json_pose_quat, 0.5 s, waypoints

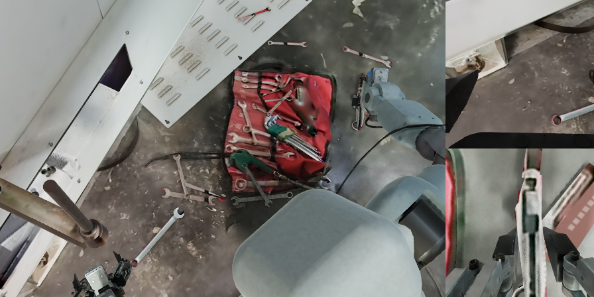R 335 -701 23, 28 -30 -91, -73 -68 0, 26. L 419 210 242, 80 -12 -59, -15 -99 -1, 101. Camera 28 140 1587, 28 -25 -93, -66 -75 0
{"right": {"position": [0.335, -0.701, 0.023], "rotation": [0.082, 0.898, -0.389, 0.191], "gripper": 0.026}, "left": {"position": [0.419, 0.210, 0.242], "rotation": [0.031, 0.889, -0.070, 0.452], "gripper": 0.101}}

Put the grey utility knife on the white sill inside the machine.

{"right": {"position": [0.332, -0.697, 0.076], "rotation": [0.082, 0.897, -0.389, 0.191], "gripper": 0.000}}
